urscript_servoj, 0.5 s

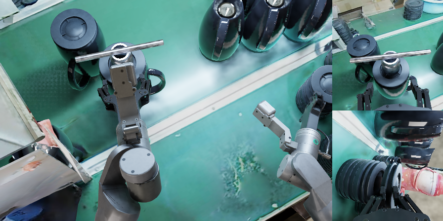R joints -34 6 -1 -111 -67 56 1, 296 -437 134, 55 -74 -39, 23 -32 92, 14. L joints -27 15 45 -115 -64 51 60, 498 0 322, 83 -25 -50, -30 -95 -3, 71. Camera 197 61 1087, 25 -14 -96, -48 -88 0
servoj([-0.5930, 0.0991, -0.0184, -1.9443, -1.1665, 0.9727, 0.0118]) # right
rq_move(205) # right
servoj([-0.4718, 0.2587, 0.7802, -2.0097, -1.1217, 0.8984, 1.0543]) # left
rq_move(4) # left

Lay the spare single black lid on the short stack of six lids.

servoj([-0.5930, 0.0974, -0.0164, -1.9432, -1.1665, 0.9729, 0.0118]) # right
rq_move(255) # right
servoj([-0.4744, 0.2610, 0.7829, -2.0097, -1.1321, 0.8964, 1.0573]) # left
rq_move(0) # left
